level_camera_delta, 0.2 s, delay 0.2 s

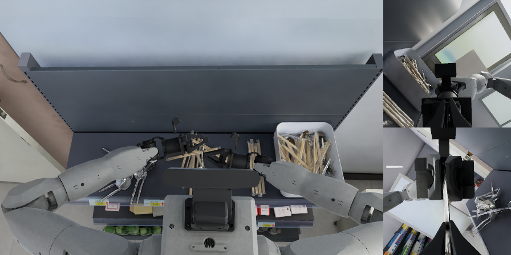R 33 1102 460, -98 -10 16, 1 83 56, 5. L 27 1064 507, 98 -11 15, 0 -81 -58, 5. Camera 1330, -2 89 46, 100 2 0

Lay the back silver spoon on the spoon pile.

R500499501500500500525 L500500498500501500495
